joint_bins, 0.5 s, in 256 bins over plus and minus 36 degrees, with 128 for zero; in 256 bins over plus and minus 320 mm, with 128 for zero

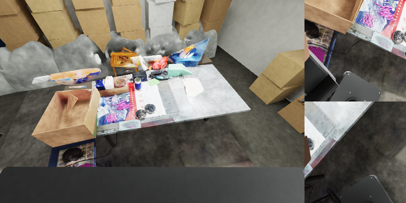R joints 88 -66 -147 87 141 52, 249 -508 739, 57 -1 -82, -51 -79 -34, 75. L joints -96 -67 -144 103 -150 140, 240 533 733, 53 2 -85, 51 -81 30, 75. Torso joints 417. Base. Camera 23 1 1049, 63 0 -78, 0 -100 0

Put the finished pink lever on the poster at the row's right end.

128 128 128 128 128 128 254 128 128 128 128 128 128 255 128 138 129 121
